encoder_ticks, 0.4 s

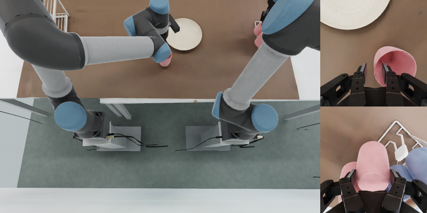R joints -202 -69 98 -113 -105 -58, 557 -554 143, -18 -21 -96, 61 -79 6, 60. L joints -236 -73 109 -127 -92 4, 408 27 107, -2 -2 -100, -86 -50 3, 29. Camera -156 25 973, 26 1 -97, 1 -100 0
-247,1263,3160,761,850,1385,60,-637,1222,3292,602,1001,2093,29

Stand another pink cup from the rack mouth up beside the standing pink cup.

-244,1234,3108,847,848,1388,20,-638,1188,3270,651,1001,2092,29
